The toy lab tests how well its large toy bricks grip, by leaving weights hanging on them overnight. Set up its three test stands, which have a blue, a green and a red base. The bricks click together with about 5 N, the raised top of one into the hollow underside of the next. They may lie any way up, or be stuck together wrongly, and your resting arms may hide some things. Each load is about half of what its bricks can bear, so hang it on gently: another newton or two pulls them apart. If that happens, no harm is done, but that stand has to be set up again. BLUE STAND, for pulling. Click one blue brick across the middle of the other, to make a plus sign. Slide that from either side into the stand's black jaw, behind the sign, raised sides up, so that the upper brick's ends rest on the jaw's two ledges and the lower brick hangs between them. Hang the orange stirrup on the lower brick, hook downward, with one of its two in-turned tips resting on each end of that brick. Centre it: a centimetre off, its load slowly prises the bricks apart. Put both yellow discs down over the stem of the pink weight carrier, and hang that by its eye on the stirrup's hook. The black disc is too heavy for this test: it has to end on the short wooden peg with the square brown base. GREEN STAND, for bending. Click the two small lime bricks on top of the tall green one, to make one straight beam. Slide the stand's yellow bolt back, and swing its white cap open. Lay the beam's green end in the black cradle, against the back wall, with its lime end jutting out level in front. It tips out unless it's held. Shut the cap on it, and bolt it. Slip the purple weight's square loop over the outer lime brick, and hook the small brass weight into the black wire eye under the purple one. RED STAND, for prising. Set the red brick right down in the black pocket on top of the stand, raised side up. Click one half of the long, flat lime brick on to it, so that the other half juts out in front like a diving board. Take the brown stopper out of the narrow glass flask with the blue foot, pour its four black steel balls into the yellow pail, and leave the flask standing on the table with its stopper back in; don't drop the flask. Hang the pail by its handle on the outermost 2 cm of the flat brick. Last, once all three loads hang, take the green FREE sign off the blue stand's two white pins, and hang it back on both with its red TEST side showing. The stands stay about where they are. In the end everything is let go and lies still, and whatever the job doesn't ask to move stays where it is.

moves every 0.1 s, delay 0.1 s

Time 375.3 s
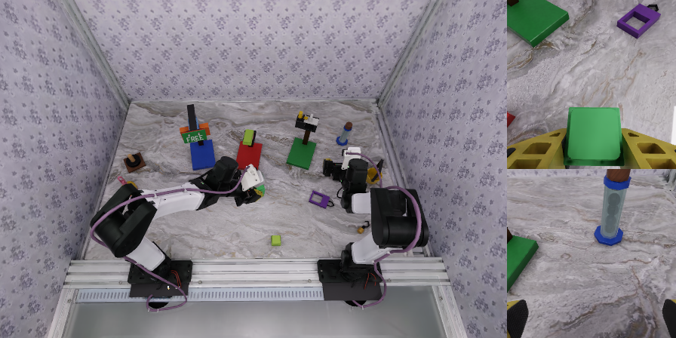C560 R582722391511538592599496490093 L502718362573566520525501403031

L482485473496522496490
L489490472496519497490
L490490476496516497490
L489488481497513496490
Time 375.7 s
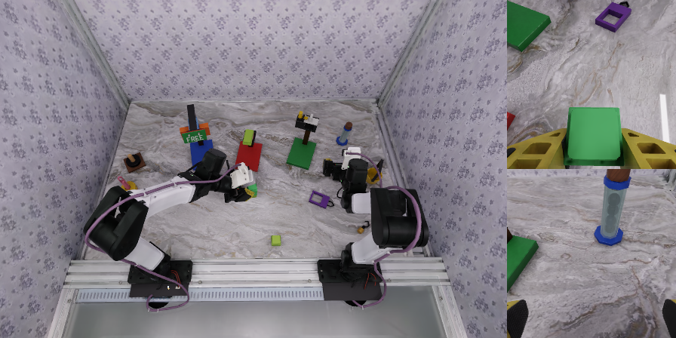C560 R582722391511538592599496490093 L497715359576564506508500400031

L489488483496511496490
L492489484496509496490
L495489484497508497490
L496491484497506497490
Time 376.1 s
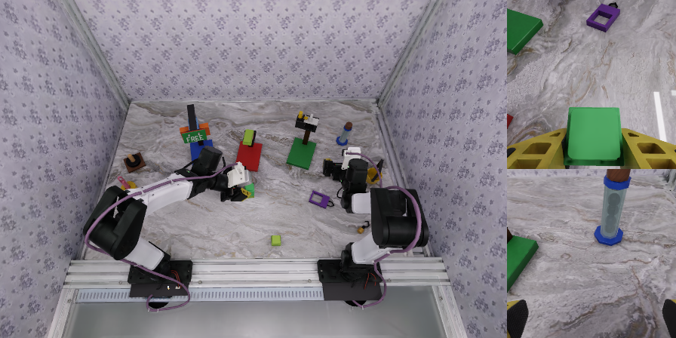C560 R582722391511538592599496490093 L495714359577563502503500400031

L496491486496505498490
L496492486496504498490
L496492487496504498490
L496492487496504498490
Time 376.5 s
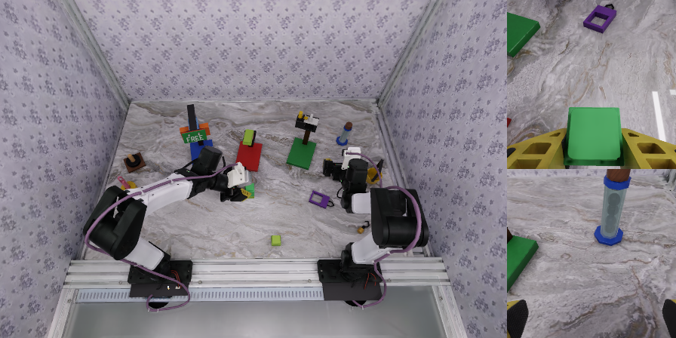C560 R582722391511538592599496490093 L495714358578563501502500400031

L496492487497504498490
L496492487497504498490
L496492487497504498490
L496492487496504498490
L496492487496504498490
L496493489497503498490
L496494491497503498490
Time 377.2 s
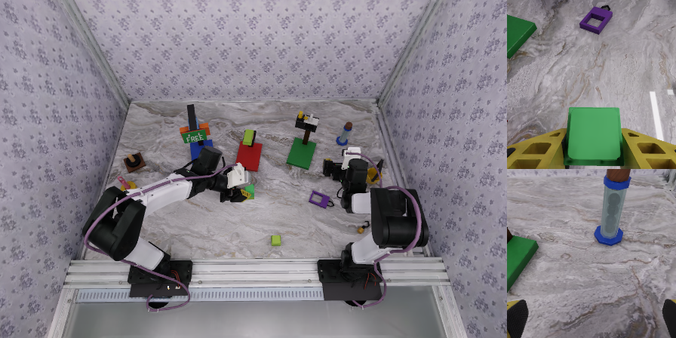C560 R582722391511538592599496490093 L495714357578563500500499400031

L496494492497502498490
L496494492498502499490
L496494491498502499490
L496494491498502499490
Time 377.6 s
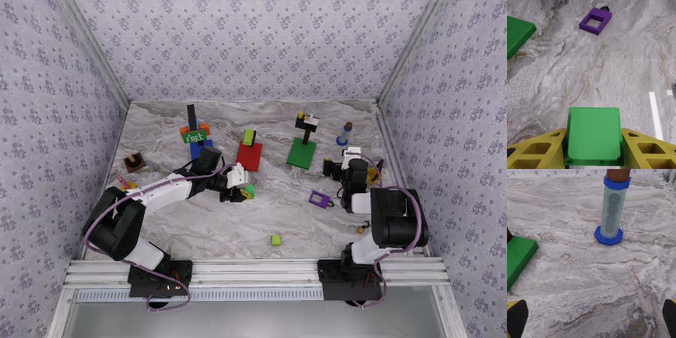C560 R582722391511538592599496490093 L495713357578562499500499400031

L496495491497502499490
L496496491497502499490
L496496491497502499490
L496496492497502499490
L497496491497502499490
L496496491497502499490
L496496492497502499490
L496496491497502499490
L497496491497502499490
L497496491497502499490
L496496491497502499490
L496496491497502499490
L497496491497502499490
L496496491497502499490
L496496491497502499490
L496496492497502499490
L496496491497502499490
L497496491497502499490
L496496491497502499490
L496496491497502499490
L496496491497502499490
L497496491497502499490
L497496491497502499490
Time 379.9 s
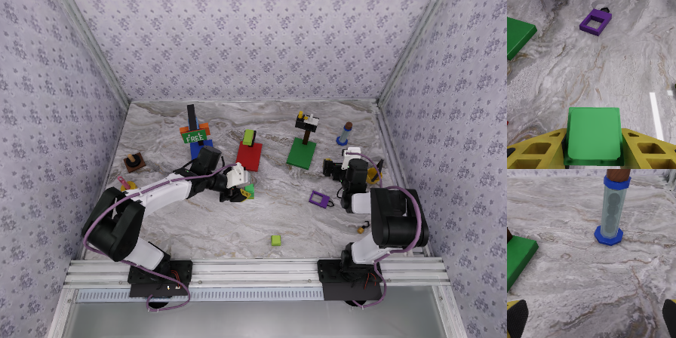C560 R582722391511538592599496490093 L495713357579562499500499400031

L497497493498502499490
L497498493
L497498494
L497498494
L497498494
L497498494
L497499494
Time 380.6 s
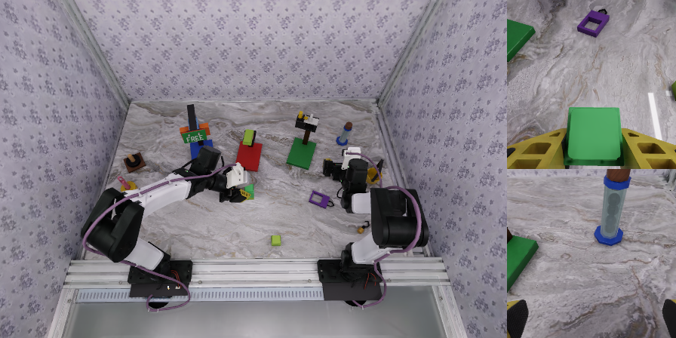C560 R582722391511538592599496490093 L495713357579562499499499400031

L497499495
L498500496
L498501496
L499501497
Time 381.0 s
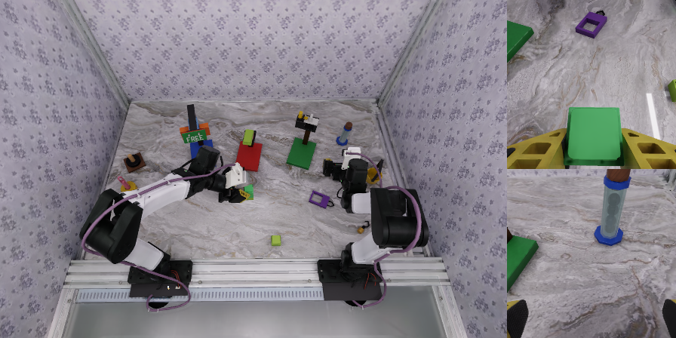C560 R582722391511538592599496490093 L495712356579561498498498400031

L499501497
L499501497
L499501497
L499501497
L499501497
L499501497
L499501498
L499502498
L499502499
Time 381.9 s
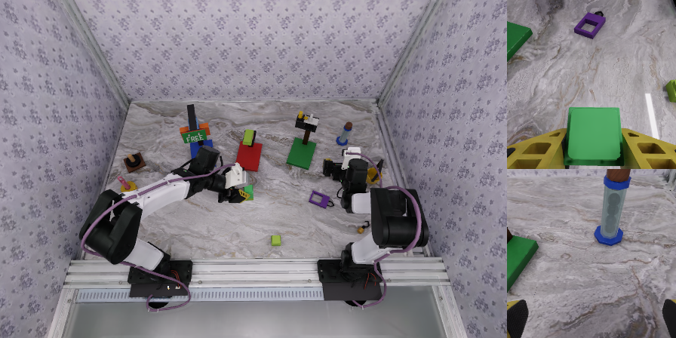C560 R582722391511538592599496490093 L495712355579561497498498400031

L499502499
L499502499
L499502499
L499502499
R496497502501498500460 L499502499
R491493504501496500460 L499502499
R479490499499489498479 L499502499
R468487493497482497500 L499502499
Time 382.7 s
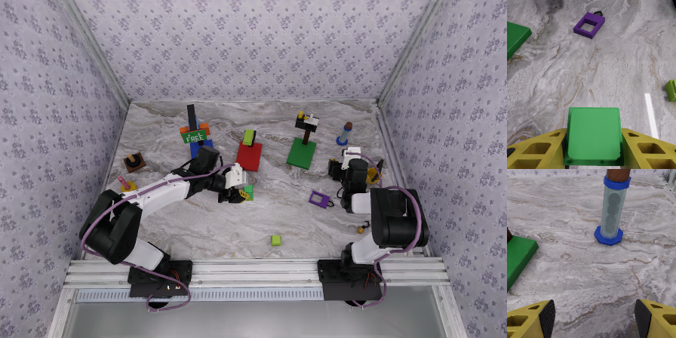C560 R582722391510538592599496491054 L495712355579561497498498400031

R459484487495476496500 L499502499
R456486482493474496500 L499502499
R455494478491473496500 L499502499
R455500476490472496500 L500502499
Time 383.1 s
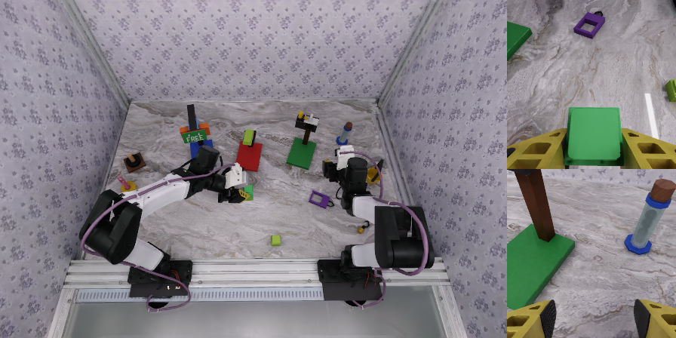C560 R570716387491539591599492513053 L495712356579561497498498400031

R455505475490471497500 L500502499
R455505476491471497500 L500502499
R455506477492471498500 L500502499
R455506477493470499500 L500502499
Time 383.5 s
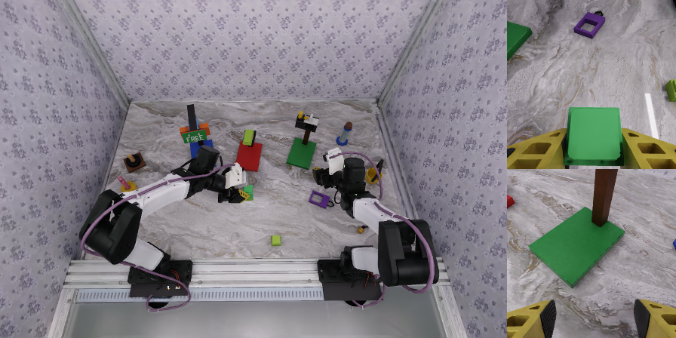C560 R559718381469547583592492539053 L495712355579561497498498400031

R456506478493470499500
R457506478493470500500
R457506477494470501500
R458508475494470502500
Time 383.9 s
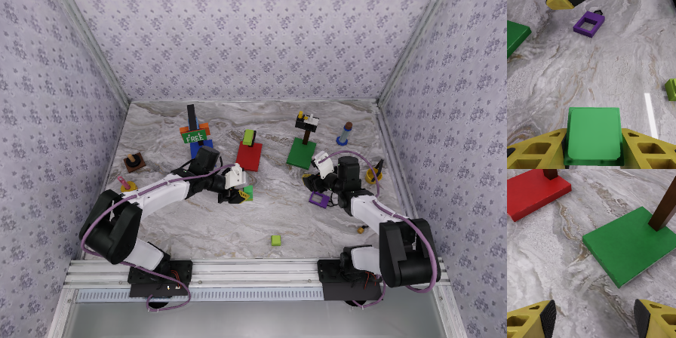C560 R547719376449551570578493562053 L494712355579561497498498400031

R458506474495470503500
R459503474496470504500
R460500473497470505500
R461499471497470506500
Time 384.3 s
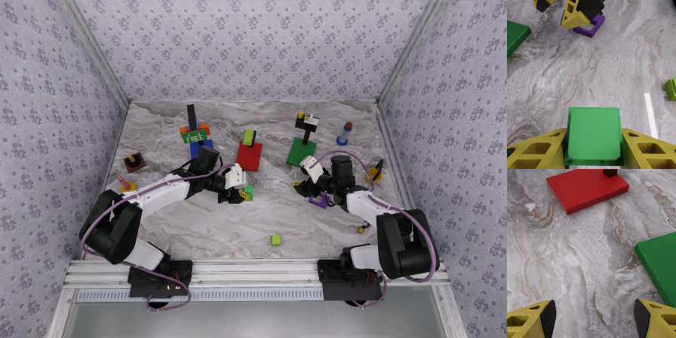C560 R537720370432551553560496580053 L494712355579561497498498400031

R463498469497470507500
R464497467496470508500
R466496466496470509500
R467494464496471510500
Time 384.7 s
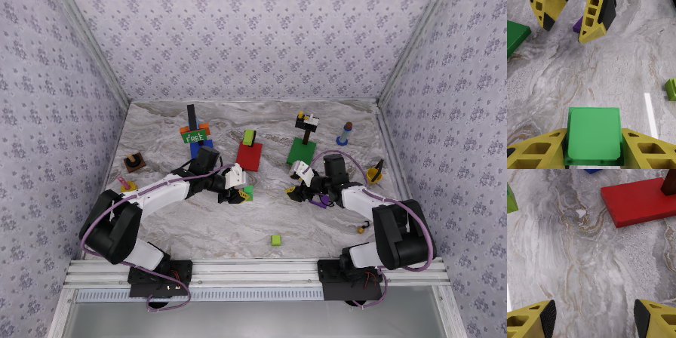C560 R528720365420548536540499592053 L494712355579561497498498400031

R469493463496471511500
R470491463496472512500
R479493471496479509500
R482493474497482509500
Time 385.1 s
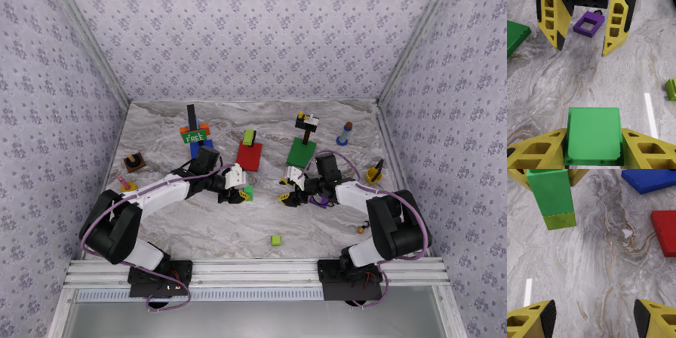C560 R520719357410541515516501599053 L494712355579561497498498400031

R482493476497483509500
R485494480497486507500
R489493487497491506500
R494492492498494505500
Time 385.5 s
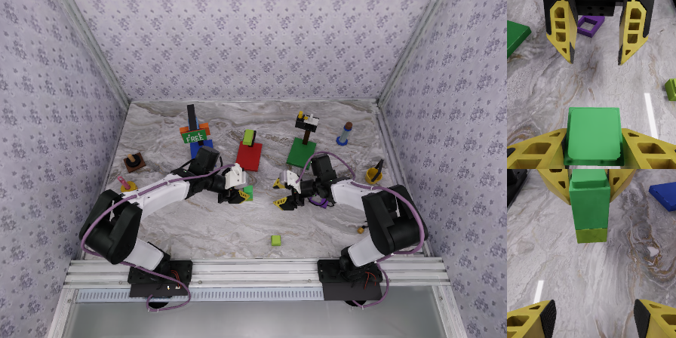C560 R515718353407536503504500600053 L494712355579561497498498400031

R491494492497494505500
R487495491497493505500
R486496491498493505500
R489496493498494505500
